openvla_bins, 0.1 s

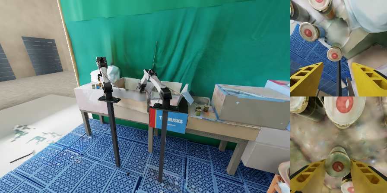R -70 49 1413, -21 82 53, 75 -22 63, 48. L -554 -205 1451, -4 90 44, 91 -15 39, 63. Camera 767, 0 -92 -38

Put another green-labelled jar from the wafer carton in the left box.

128 129 128 128 128 128 98 128 129 128 128 128 128 174
